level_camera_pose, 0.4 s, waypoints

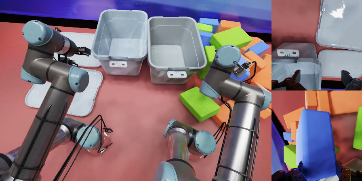R 462 599 480, 49 73 48, -64 67 -38, 68. L -291 571 519, 4 86 51, -100 1 6, 88. Camera 999, 0 88 47, 100 0 0
R616650370549573548436567462068 L427643380504586551400501506088

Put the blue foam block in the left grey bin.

R591622400524563574422558476028
